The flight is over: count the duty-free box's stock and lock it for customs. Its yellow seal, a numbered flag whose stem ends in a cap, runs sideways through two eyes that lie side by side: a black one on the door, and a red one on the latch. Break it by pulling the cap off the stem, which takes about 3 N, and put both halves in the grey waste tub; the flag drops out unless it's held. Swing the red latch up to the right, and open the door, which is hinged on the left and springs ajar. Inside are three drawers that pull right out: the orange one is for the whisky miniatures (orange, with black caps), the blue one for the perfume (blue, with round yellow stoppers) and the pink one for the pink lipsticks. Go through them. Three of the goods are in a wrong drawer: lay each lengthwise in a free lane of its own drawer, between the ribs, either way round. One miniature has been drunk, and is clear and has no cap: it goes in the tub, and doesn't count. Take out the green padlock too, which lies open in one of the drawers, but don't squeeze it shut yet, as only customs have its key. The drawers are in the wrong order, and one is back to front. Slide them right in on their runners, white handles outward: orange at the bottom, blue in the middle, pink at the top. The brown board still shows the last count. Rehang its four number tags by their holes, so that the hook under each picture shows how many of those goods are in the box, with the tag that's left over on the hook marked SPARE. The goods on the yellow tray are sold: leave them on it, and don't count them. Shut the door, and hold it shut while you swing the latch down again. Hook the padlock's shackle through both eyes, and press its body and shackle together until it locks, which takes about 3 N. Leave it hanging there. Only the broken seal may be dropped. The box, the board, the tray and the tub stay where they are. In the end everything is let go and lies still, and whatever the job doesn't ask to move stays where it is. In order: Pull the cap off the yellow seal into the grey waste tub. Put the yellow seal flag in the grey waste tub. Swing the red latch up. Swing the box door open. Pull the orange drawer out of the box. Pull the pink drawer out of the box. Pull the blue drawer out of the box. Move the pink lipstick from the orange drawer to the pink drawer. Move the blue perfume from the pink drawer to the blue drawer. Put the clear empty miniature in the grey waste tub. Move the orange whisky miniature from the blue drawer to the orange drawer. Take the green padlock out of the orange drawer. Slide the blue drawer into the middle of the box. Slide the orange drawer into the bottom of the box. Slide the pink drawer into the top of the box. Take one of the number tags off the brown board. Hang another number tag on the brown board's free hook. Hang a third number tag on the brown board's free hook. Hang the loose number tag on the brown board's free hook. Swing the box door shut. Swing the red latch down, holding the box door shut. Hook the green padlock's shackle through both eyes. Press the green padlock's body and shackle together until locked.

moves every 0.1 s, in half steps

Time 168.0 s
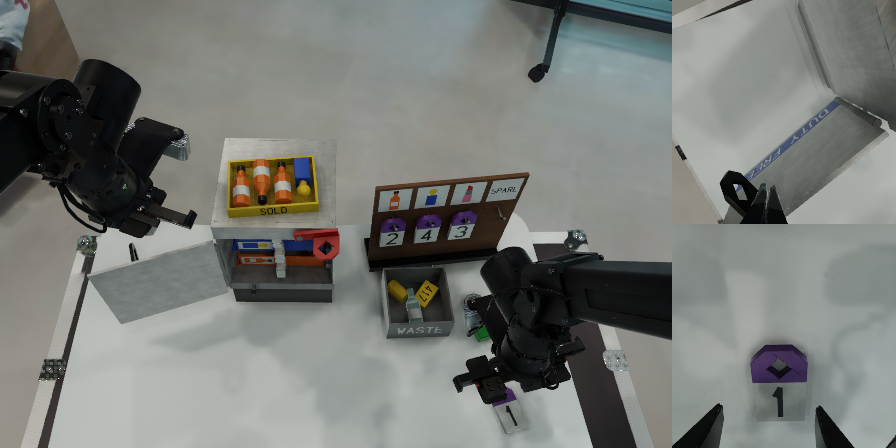C555 R560690312503600495597498526045 L446646348509597522593500464000

R475480563546506508500
R475480563548506509500
R474478565548506509500
R474476567548504509500
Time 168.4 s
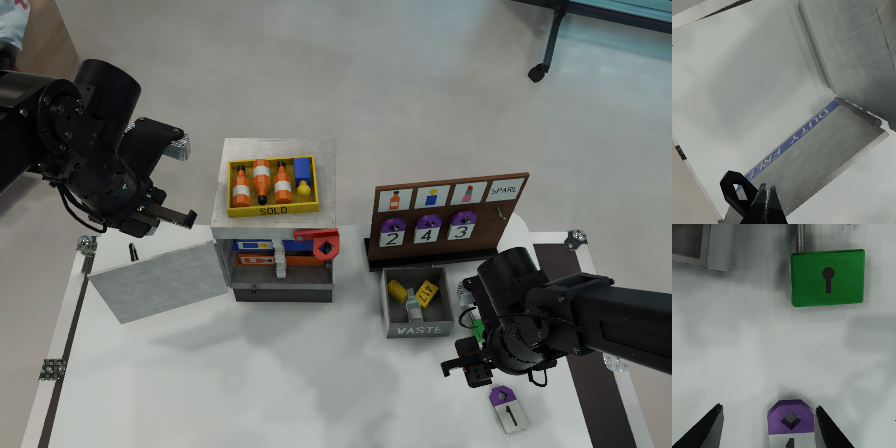C555 R556687321498598521597497523045 L446646348509597522593500464000

R474474569548506509500
R474470567550506509500
R474468567552506509500
R474466569551504511500
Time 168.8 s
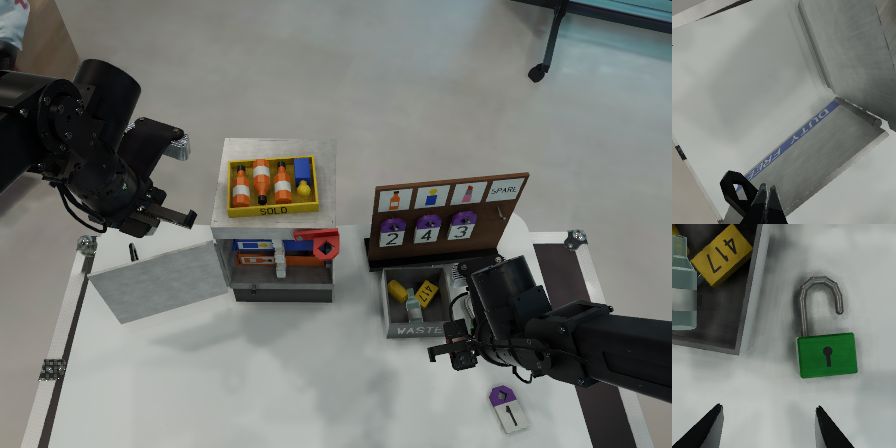C555 R551684331495588547598495520045 L446646348509597522593500464000

R474462569551504511500
R474458567551504511500
R474458565551506511500
R477456563551506511500
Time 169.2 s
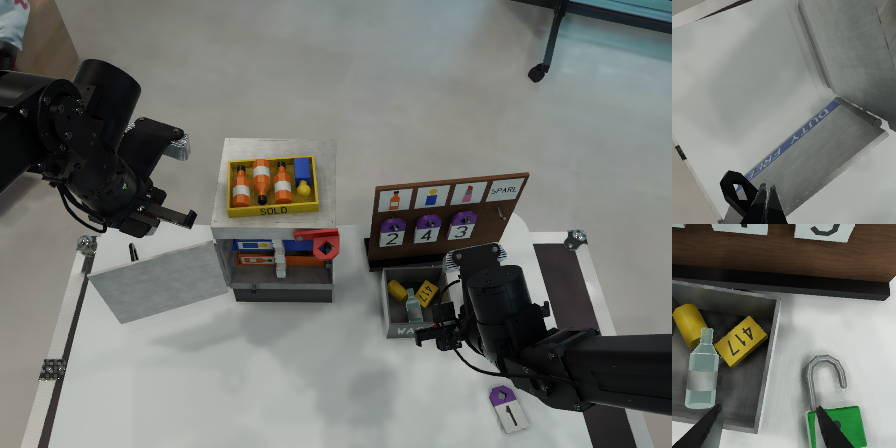C555 R547680340491571570598496517045 L446646348509597522593500464000

R477454563551506513500
R477454559549506513500
R477452555549504513500
R479452551547504511500
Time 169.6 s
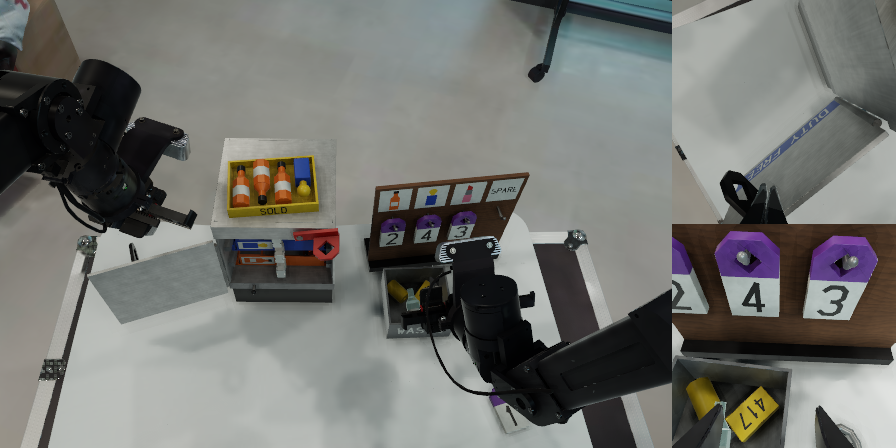C555 R542676349489551585599498514045 L446646348509597522593500464000

R481452547546506510500
R484456543542506510500
R484460539540504510500
R486472529530502508500
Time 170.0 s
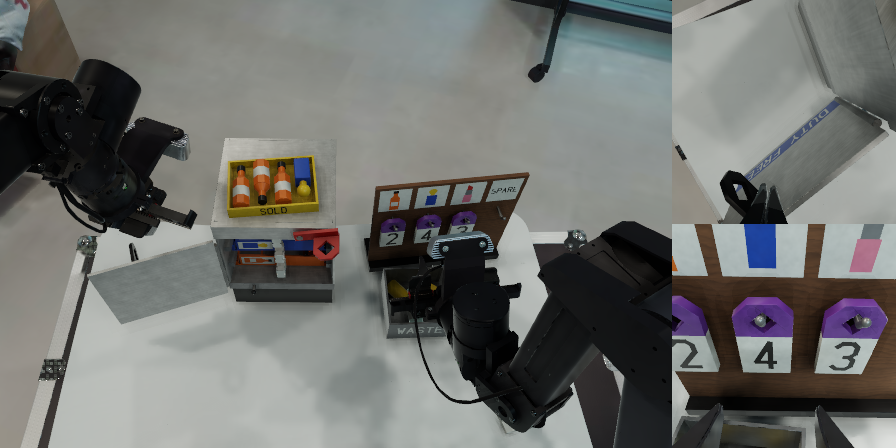C555 R539673355489533594599499512045 L446646348509597522593500464000

R489480519520500505500
R495484512512502503500
R500484508508502502500
R502482506508502502500
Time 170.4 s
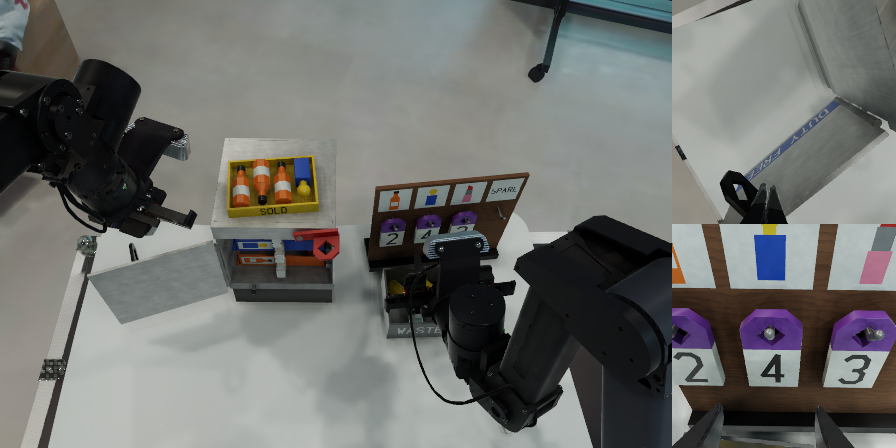C555 R538673357488529595599500512045 L446646348509597522593500464000

R502484504508502502500
R502484504508502502500
R502484504506502500500
R502490504
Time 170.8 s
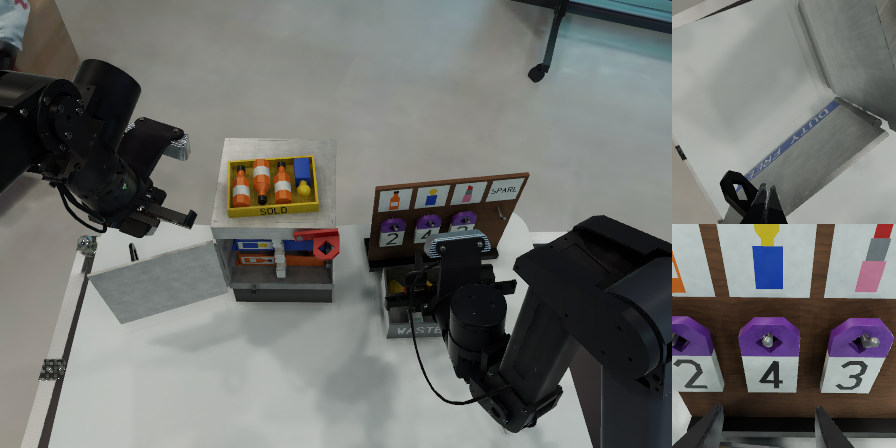C555 R538672357489527596599500512045 L446646348509597522593500464000

R500492502
R500494502
R500496502
hold
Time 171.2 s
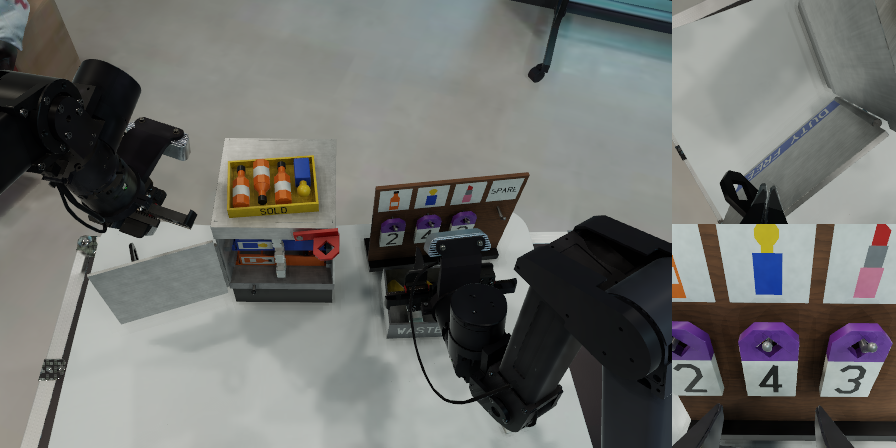C555 R538671358489526596599500511045 L446646348509597522593500464000

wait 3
R495504512500498500500
R493508524
R492514528
R494518528
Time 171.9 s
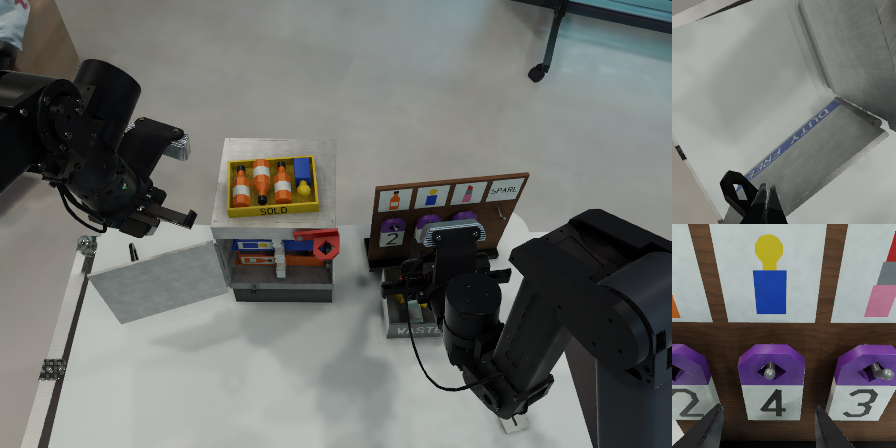C555 R537671362489524596599500511045 L446646348509597522593500464000

R495516524
R497514520
R497512518
R497512518
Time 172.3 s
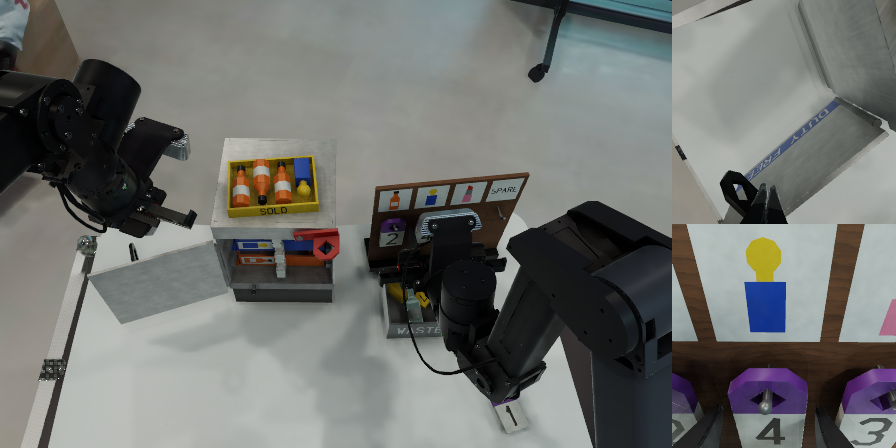C555 R537672366489525596599500511045 L446646348509597522593500464000

R497512510
R498512502
R500510498
R498510498
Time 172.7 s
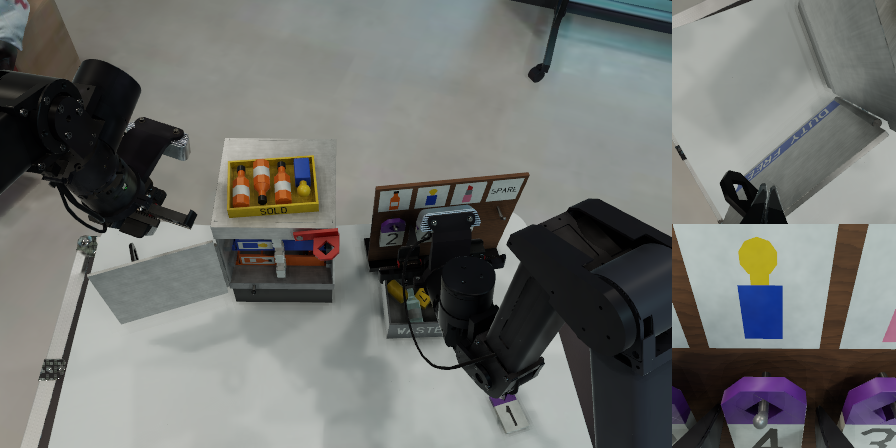C555 R537673368489525596599500511045 L446646348509597522593500464000

R498510498
R500506498
hold
hold
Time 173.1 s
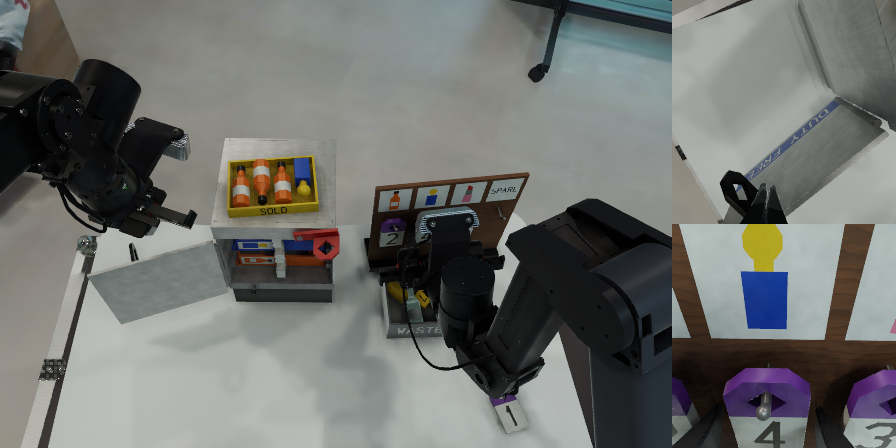C555 R537674367488526596599500512045 L446646348509597522593500464000

hold
R500500500502500500460
R500500500502500500460
R500498500502500502468
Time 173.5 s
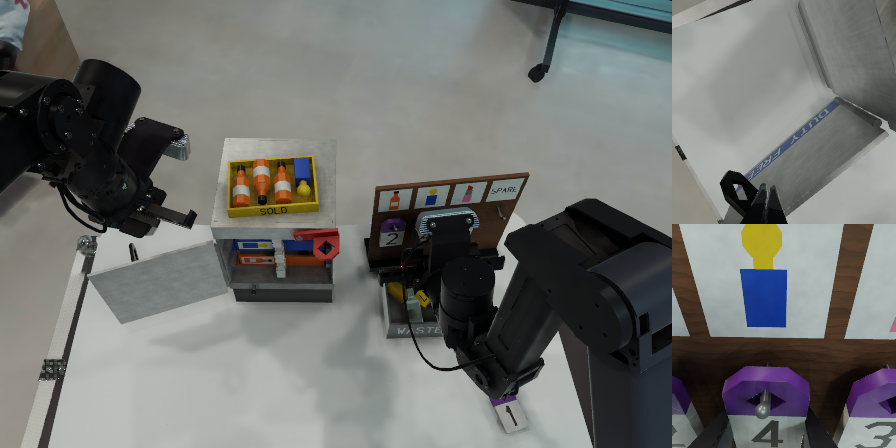C555 R537674367488526596599500512034 L446646348509597522593500464000

R500498500500500502468
R500498500500500500468
R500502500
R500504498496500500490
R500506494488500499490
R500512492480500497490
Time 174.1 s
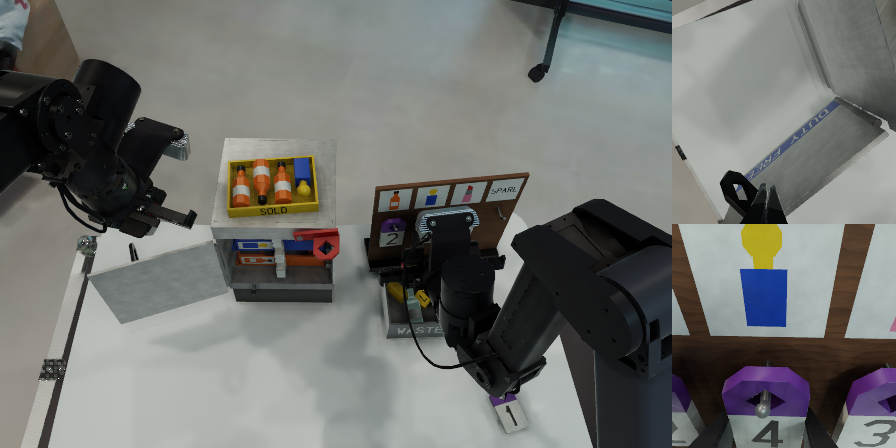C555 R537674367488529595599499512034 L446646348509597522593500464000

R501514488470500496490
R501516484464500496490
R501516482460500496490
R503512480460500496490
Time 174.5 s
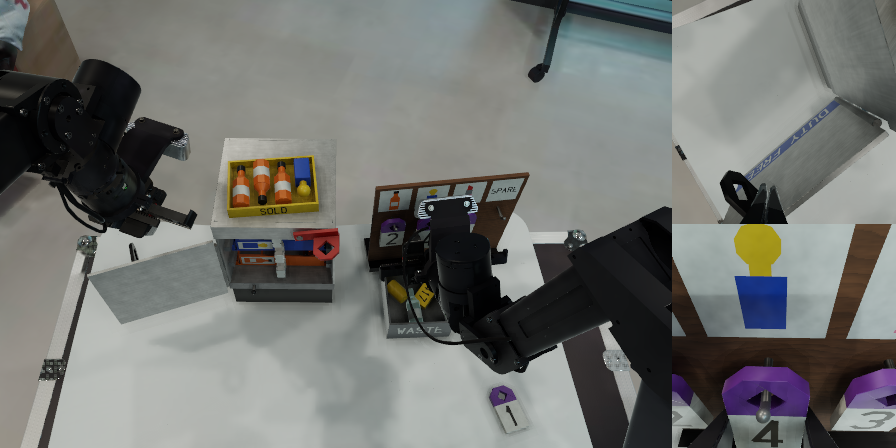C555 R537674365489547587599500512034 L446646348509597522593500464000

R501508480462498496490
R501504484466500496490
R500496492478500499490
R500490500488502499490
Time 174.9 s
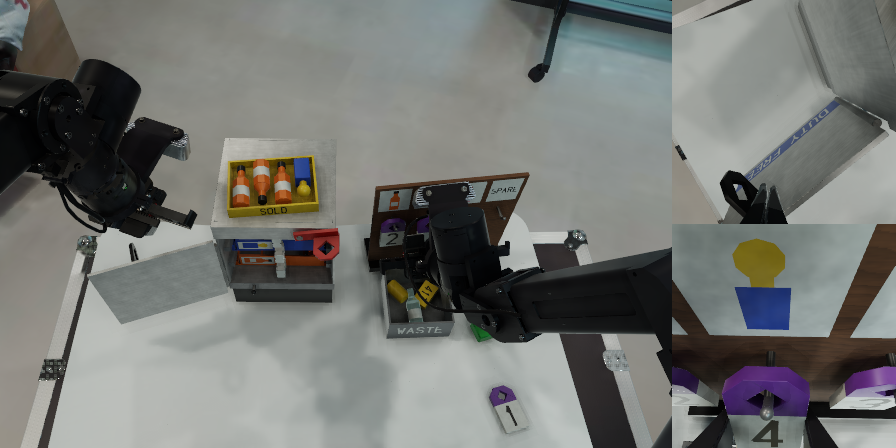C555 R537673363490562578599500513034 L446646348509597522593500464000

R498492502
R500494502
R504498496496502500490
R504496492494502500490
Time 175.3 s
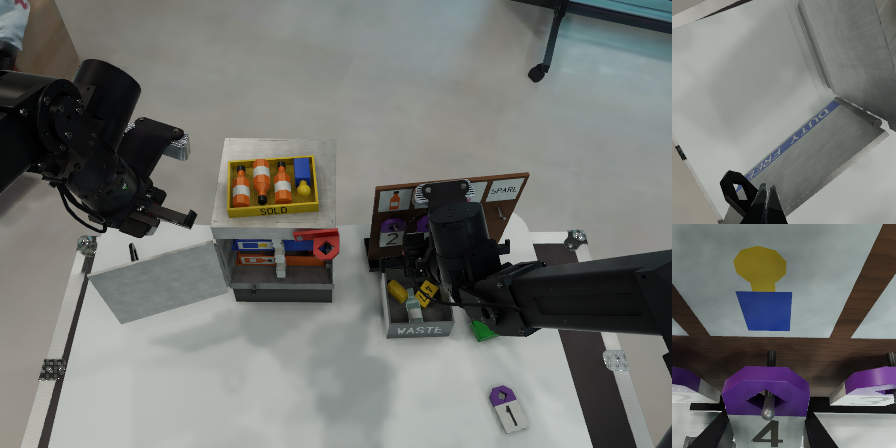C555 R537673363491564576599500512034 L446646348509597522593500464000

R503494490
R500490492
R500490492
R501492490
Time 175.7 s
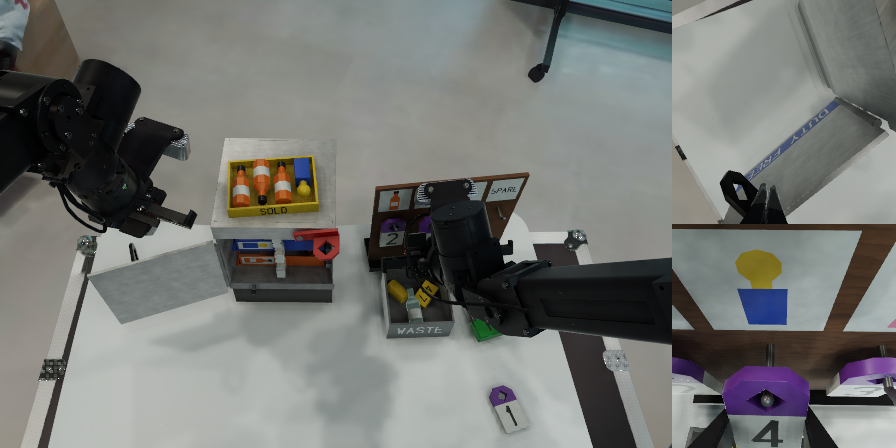C555 R537671361490565575599500512034 L446646348509597522593500464000

R503494488
R503492488502502500490
R503494484
R503494482
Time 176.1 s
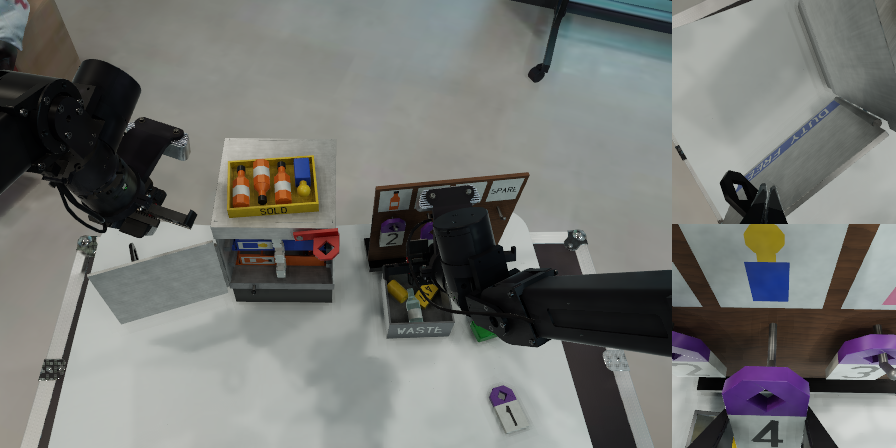C555 R538671358490565575599500513034 L446646348509597522593500464000

R503494482
R503494482
R503494490
R502494498
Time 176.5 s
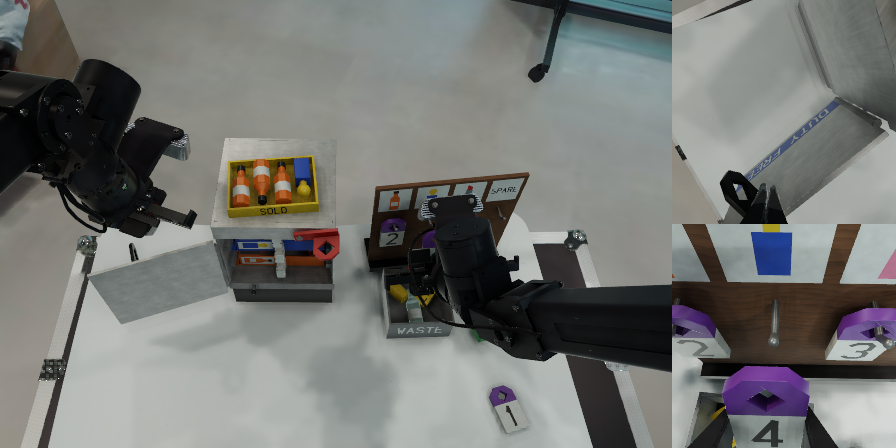C555 R538671355490565575599500513034 L446646348509597522593500464000

R502496502
R502496502
R502496502
R502496502
R500496502
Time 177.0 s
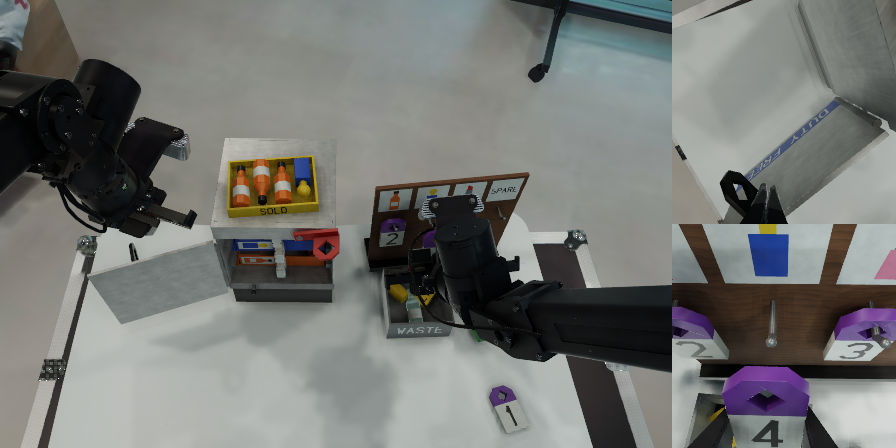C555 R538671355491565576599500512034 L446646348509597522593500464000

hold
hold
hold
R512496501500496502490
R522496499500494506490
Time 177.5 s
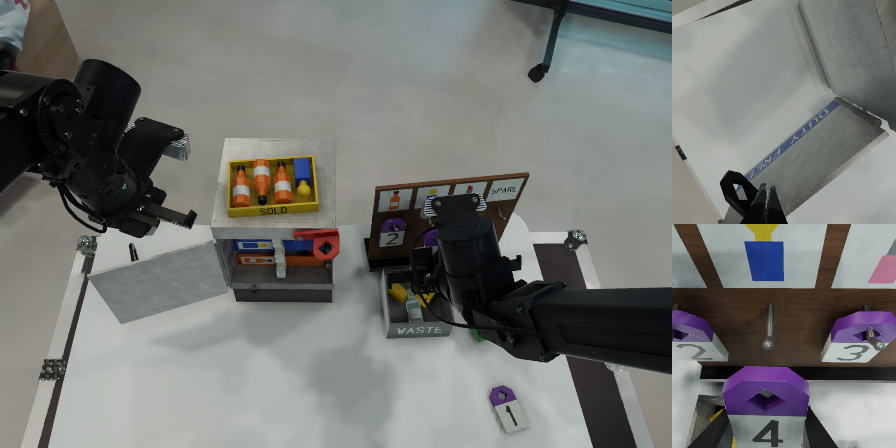C555 R539670355490564576599502512034 L446646348509597522593500464000

R552500497500494504490
R574504494500494502490
R588502507500494498490
R585502517500492496490
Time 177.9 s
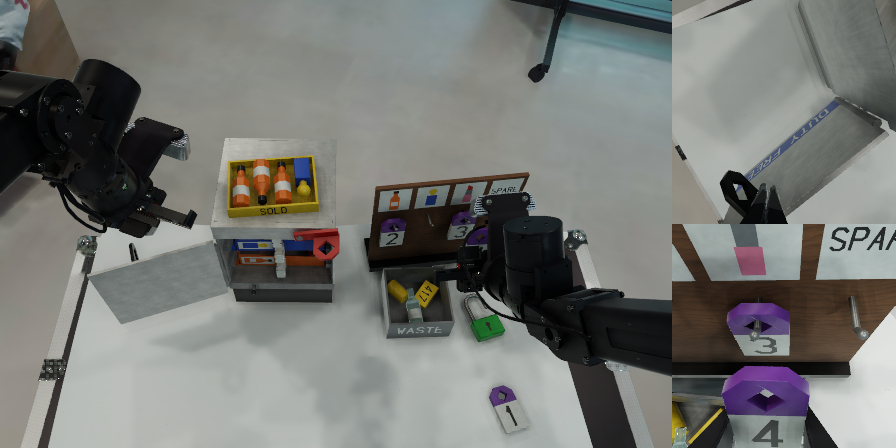C555 R555670356490564576599502512034 L446646348509597522593500464000

R565504516500496496490
R549504513500500496490
R522504507
R504502502
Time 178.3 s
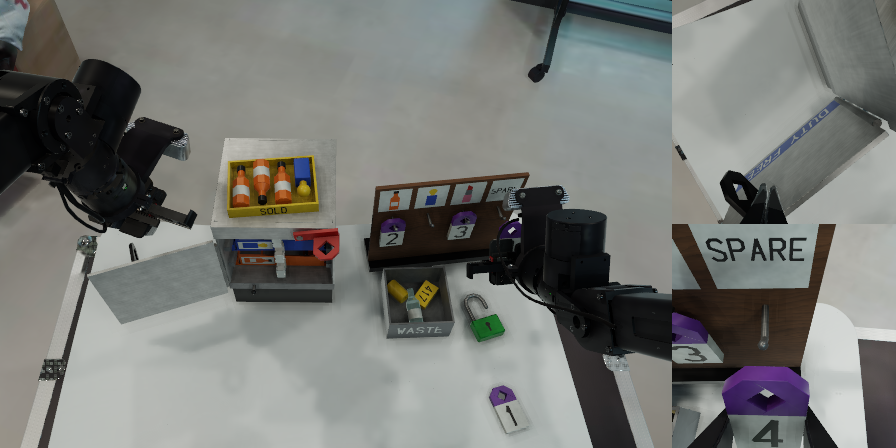C555 R565670358493564577600500510034 L446646348509597522593500464000

R494502500
R494504500
R494504500
R494504500
R496502500
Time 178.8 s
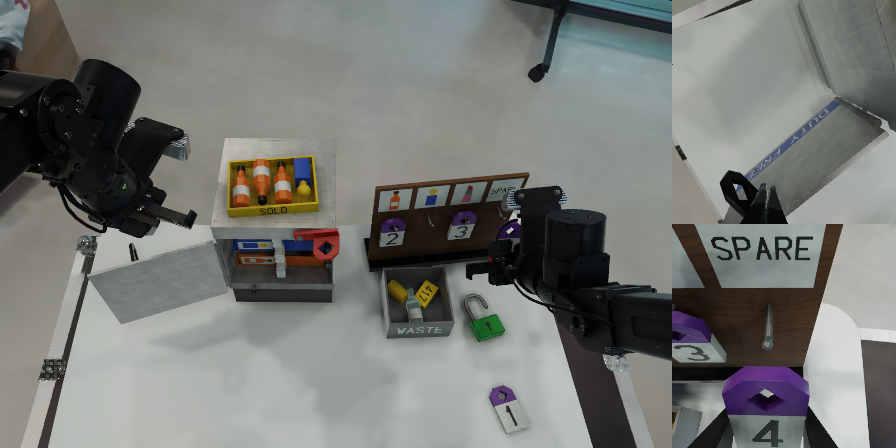C555 R564670358491564576599500511034 L446646348509597522593500464000

hold
hold
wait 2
R500502506498498500490
R497504514496496498490
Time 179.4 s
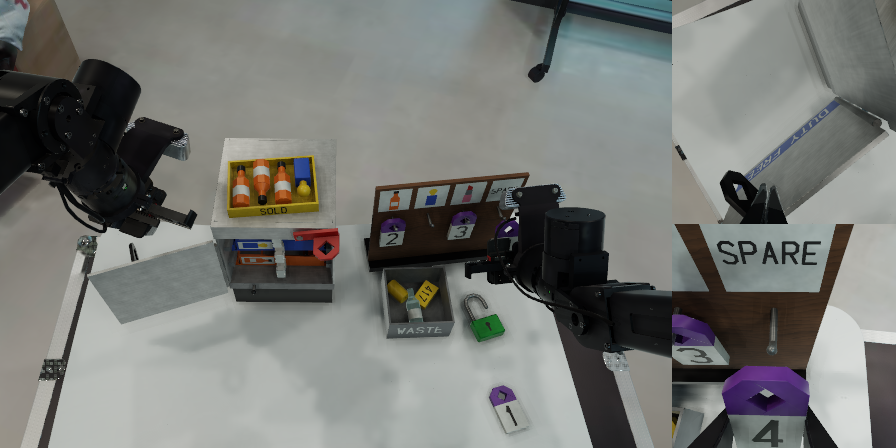C555 R564670359491564576599500512034 L446646348509597522593500464000

R497506518
R499506518
R501506516
R501504514
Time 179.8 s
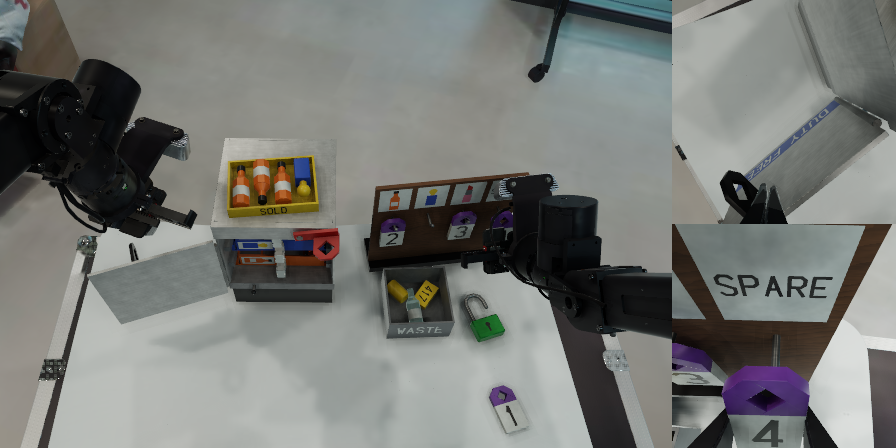C555 R563671364490565575599500514034 L446646348509597522593500464000

R499506512
R499506512
R501504514504500500490
R501500516508500500490
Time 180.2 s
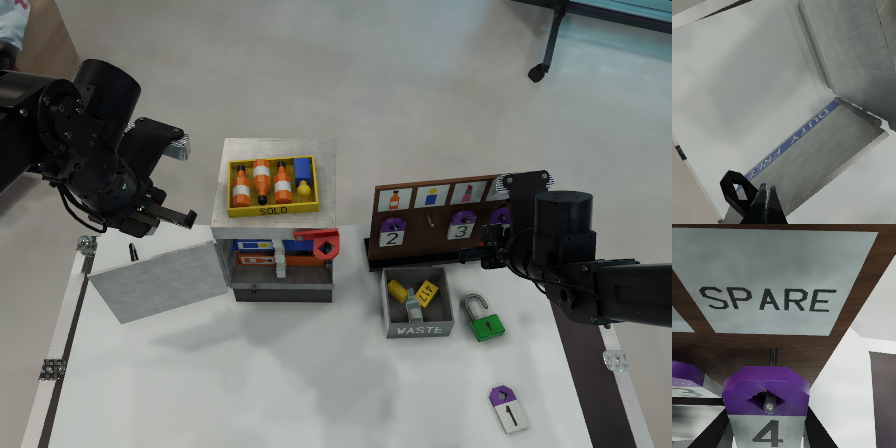C555 R563672366490565576599500513034 L446646348509597522593500464000

R499494518516500503490
R497492516520500503490
R497490512524500503490
R499490510524500503490
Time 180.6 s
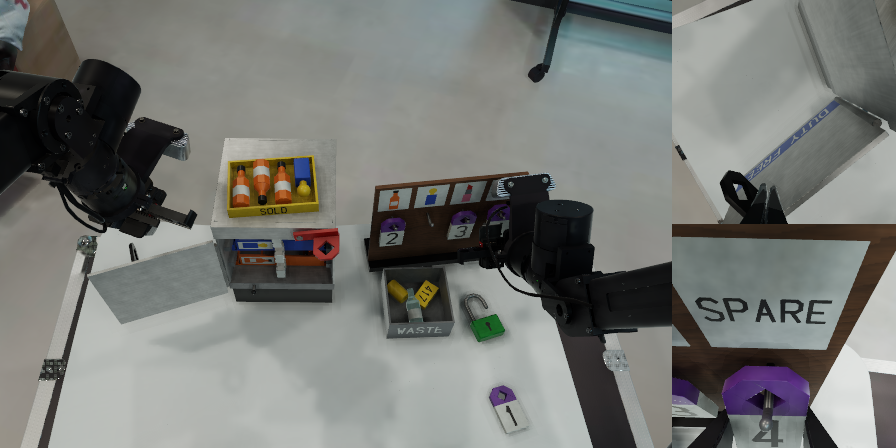C555 R563672368489556582599499513034 L446646348509597522593500464000

R499490510524500503490
R499492510524500503490
R499494510524500503490
R500496508522500503490
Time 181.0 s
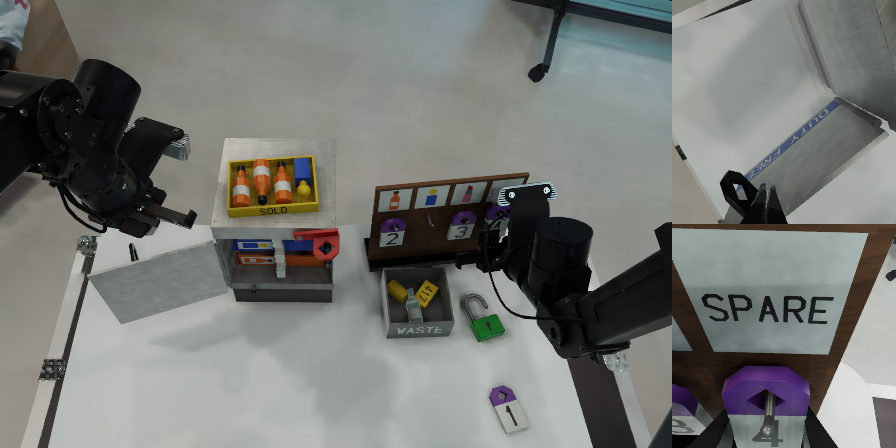C555 R562672370488544589599499513034 L446646348509597522593500464000

R500500502516500503490
R502508498508502502490
R502506498
R504502498
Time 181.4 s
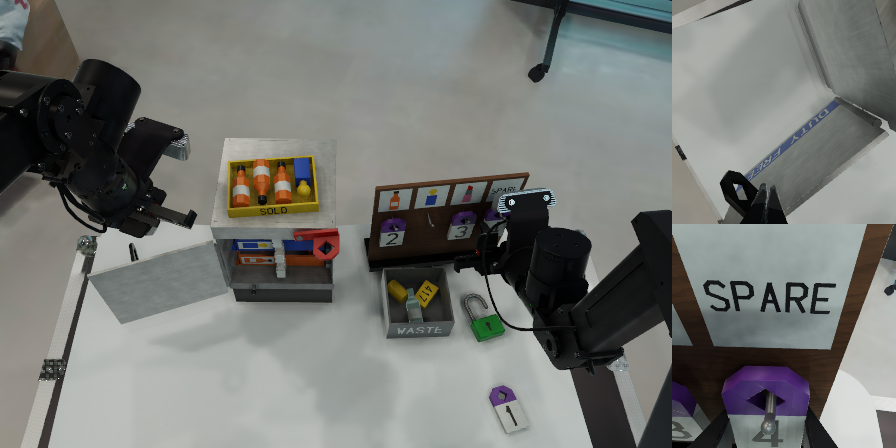C555 R562673370488539591599499513034 L446646348509597522593500464000

R502502496
R502502496
R502502496
R502502498
hold
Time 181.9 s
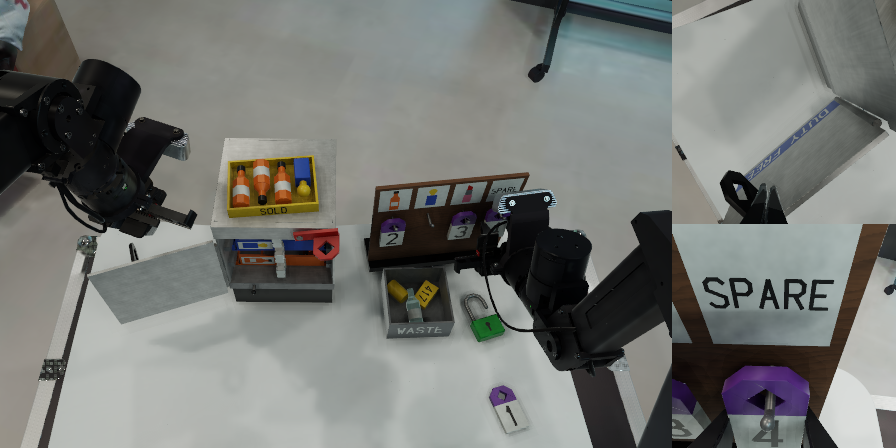C555 R562673370488539591599500513034 L446646348509597522593500464000

hold
R502502498500500500514
R502502498500500500514
R500500500500500500511
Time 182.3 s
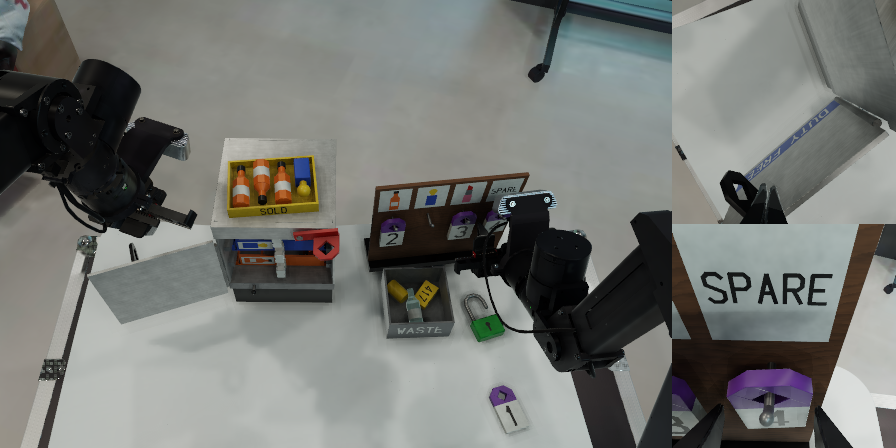C555 R562674369488539591599500513045 L446646348509597522593500464000

hold
hold
hold
hold
R503496486
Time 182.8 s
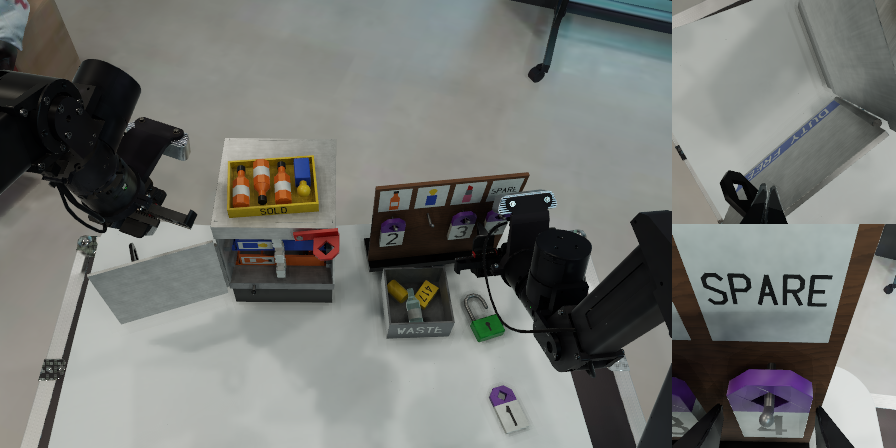C555 R562674369488540591599500513046 L446646348509597522593500464000

R504490472
R506480468
R508476470504502500500
R491484477506504500500
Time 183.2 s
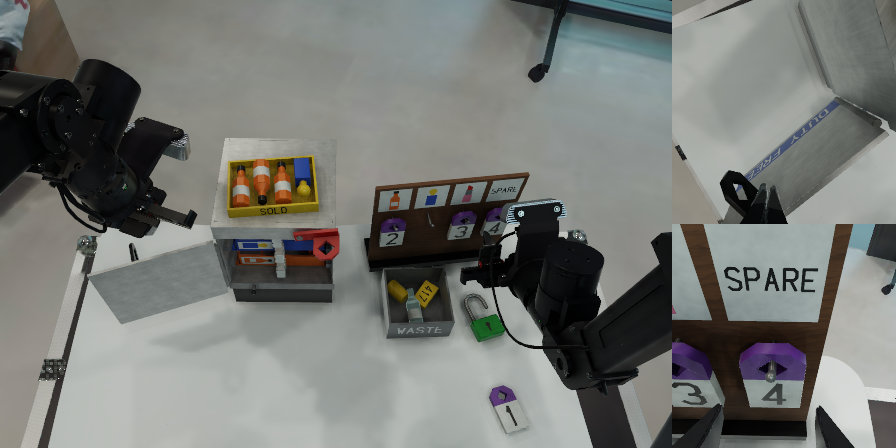C555 R563671363489539592599500512046 L446646348509597522593500464000

R475490485508506500500
R443490489510506501500
R421496488512506501500
R405500479512506503500
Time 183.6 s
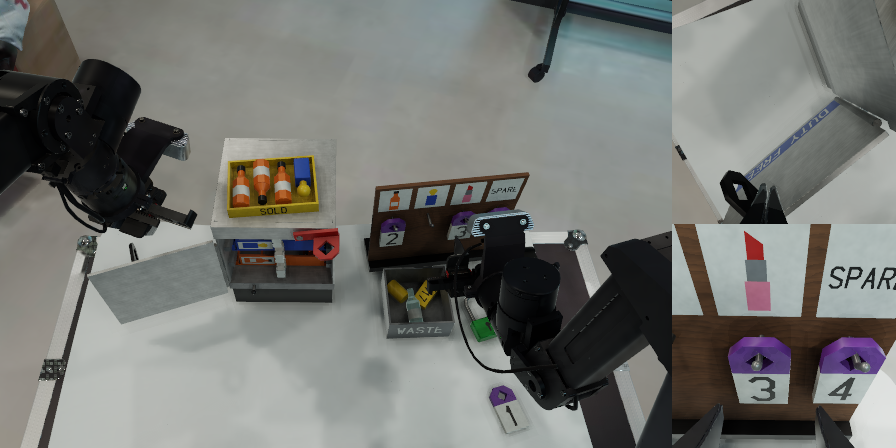C555 R550670360490533594599498511046 L446646348509597522593500464000

R401498475514504503500
R403498481512504505500
R409500487510504505500
R428502490506502504500
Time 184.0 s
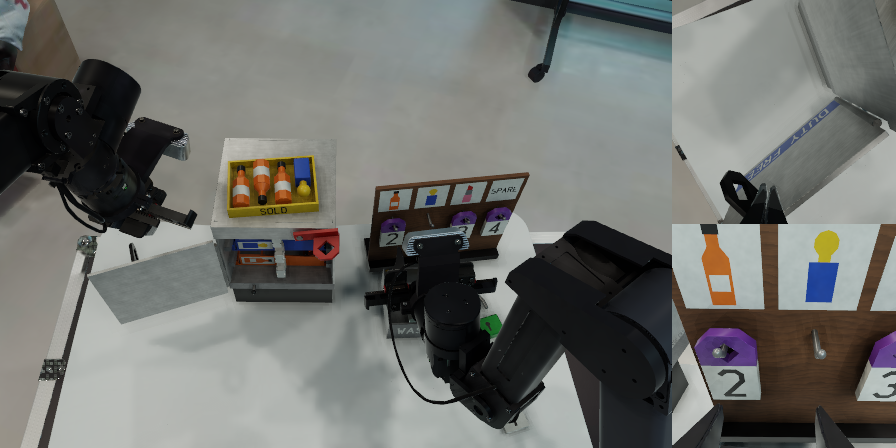C555 R530671357489527596599500512046 L446646348509597522593500464000

R446504493504498502500
R476502497
R494500498
hold
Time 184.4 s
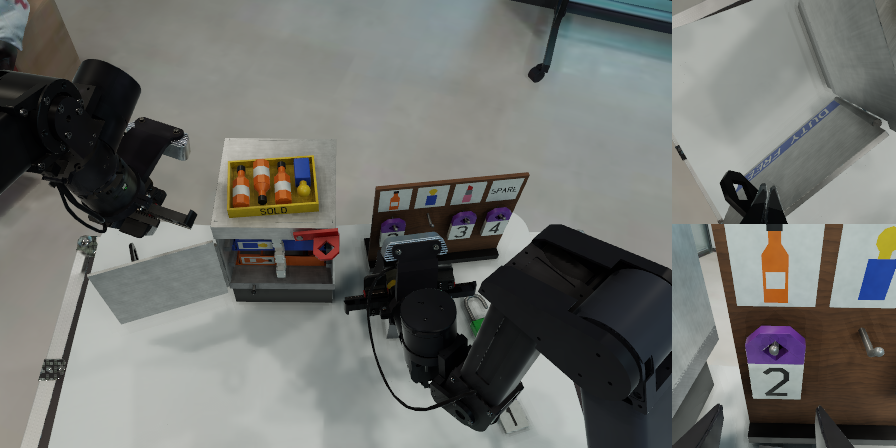C555 R525671356487526596599500513046 L446646348509597522593500464000

hold
hold
hold
hold
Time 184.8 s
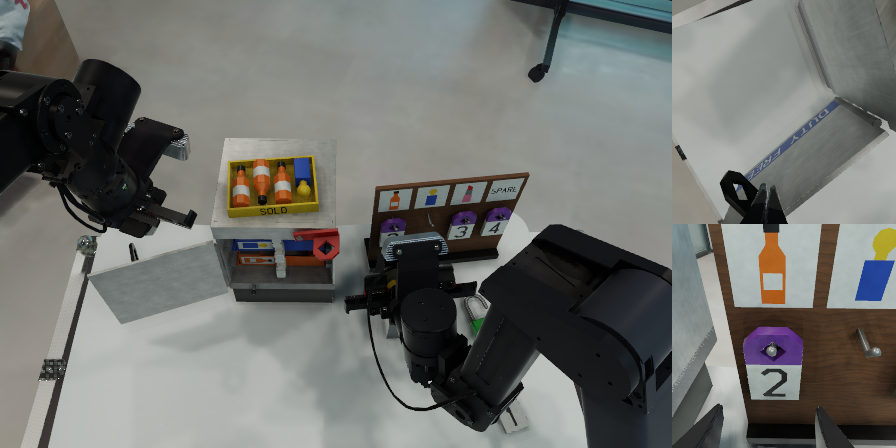C555 R525671356488525596599500512046 L446646348509597522593500464000

hold
R497506512
R495510524498498498500
R494510530
R496512532
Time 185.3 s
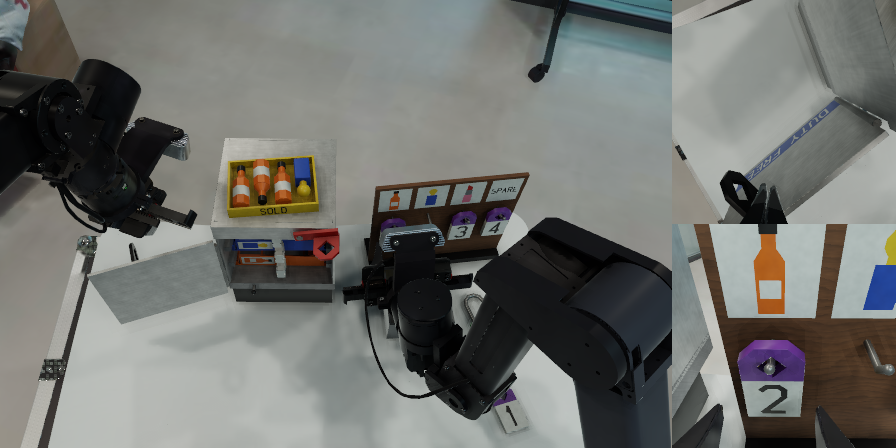C555 R524672360489525596599501512046 L446646348509597522593500464000

R497512526
R497510522
R497508520500498500500
R499506520
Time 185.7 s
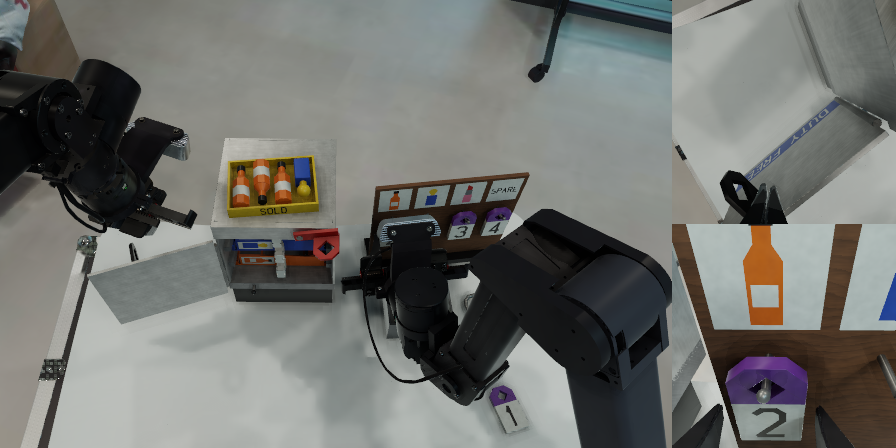C555 R524674365488526596599501512046 L446646348509597522593500464000

R499502514
R498500506
hold
R498504500
R498502500
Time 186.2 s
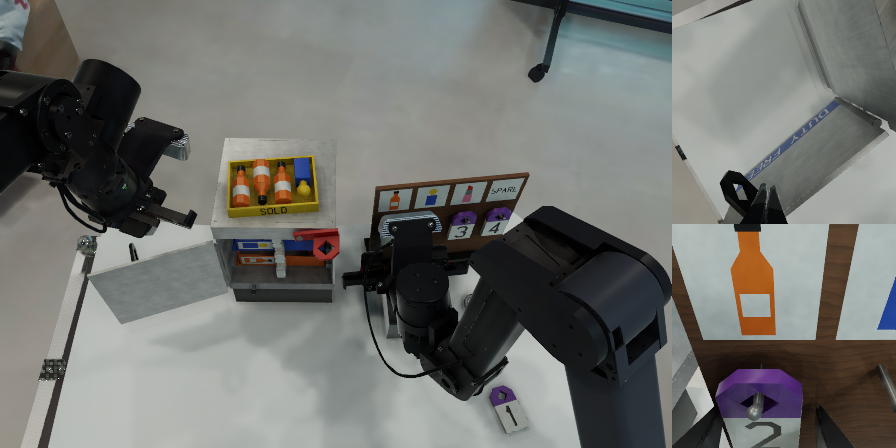C555 R524673366489525596599501512046 L446646348509597522593500464000

hold
hold
hold
R500500500500502500460
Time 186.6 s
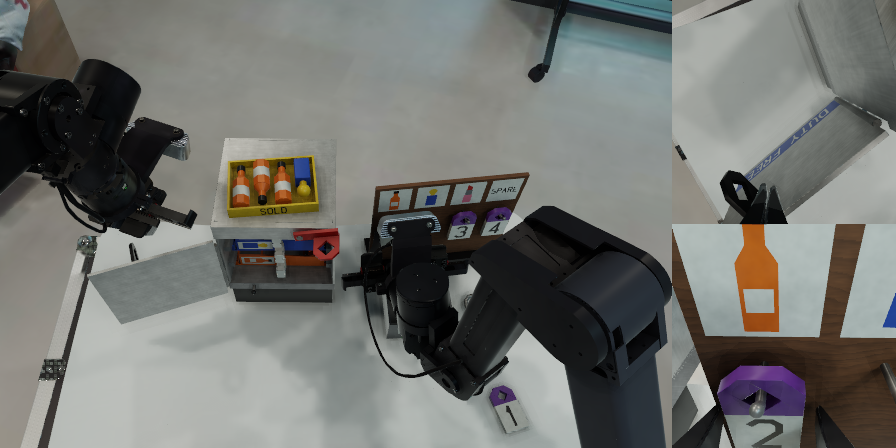C555 R524674366488526596599500513040 L446646348509597522593500464000

R498500500500502500460
R498500500500502500468
R500500500500500500468
R500500500500500500468
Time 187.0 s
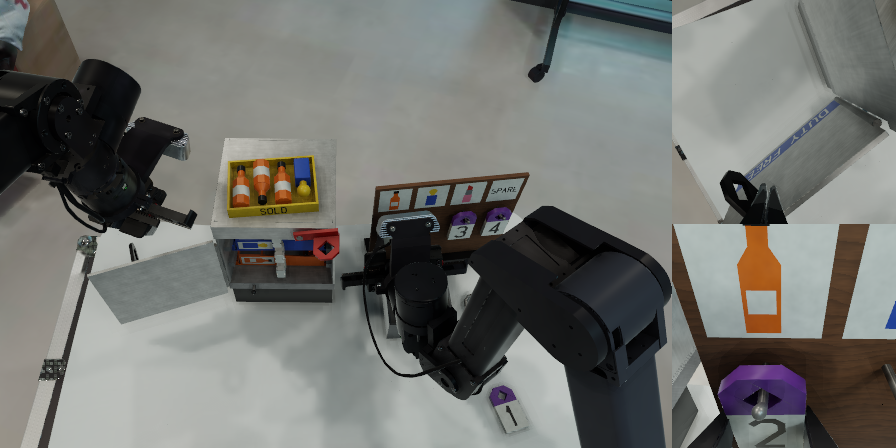C555 R524674366488526596599500512034 L446646348509597522593500464000

R500500498498500500490
R500502498496500498490
R500508494488500497490
R500512492482498497490
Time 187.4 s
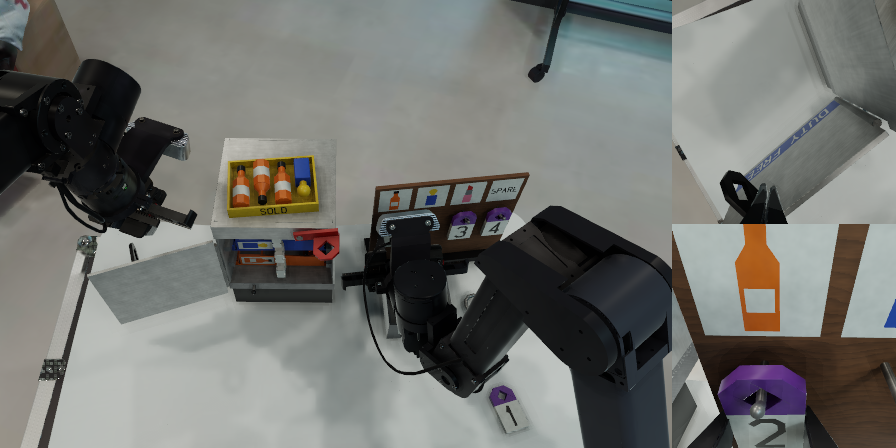C555 R524674366489529595599499512034 L446646348509597522593500464000

R501512488472498494490
R501514484464498494490
R503514482462498496490
R503512480460498496490
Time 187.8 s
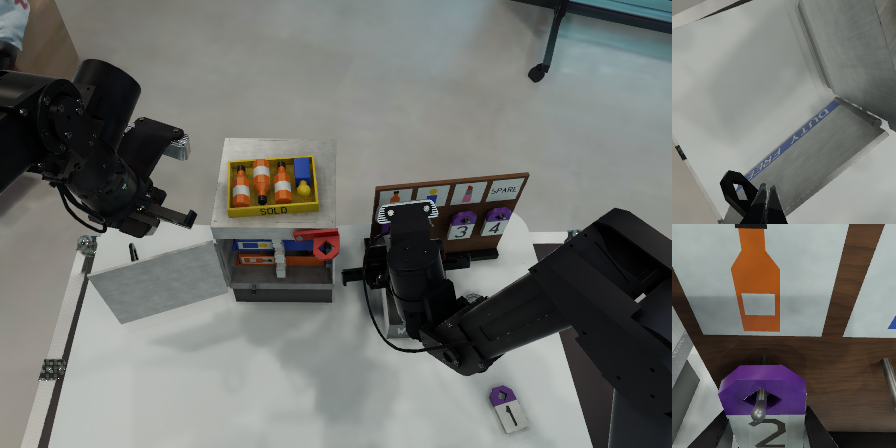C555 R524674364490547588599499512034 L446646348509597522593500464000

R503506482462500496490
R503504482466500498490
R500496492478500501490
R500490500486502501490
